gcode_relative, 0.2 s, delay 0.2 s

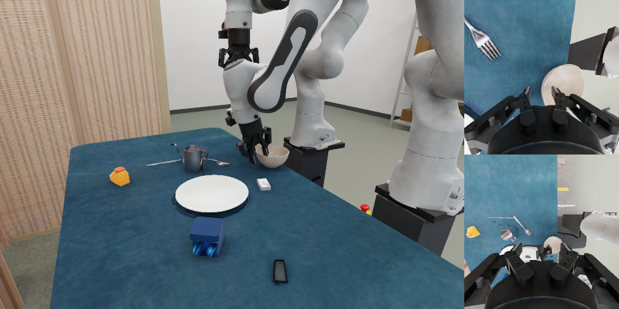R 329 -244 305, -1 2 -100, -100 -1 1, 85. L 306 -114 47, -33 -5 -94, -93 -15 33, 46. Camera 723 638 398, -36 -86 -37, -92 38 0

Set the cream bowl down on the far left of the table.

T2 G91 G1 X0.0 Y0.5 Z0.6 A0.0 B0.0 C0.0 S5.7
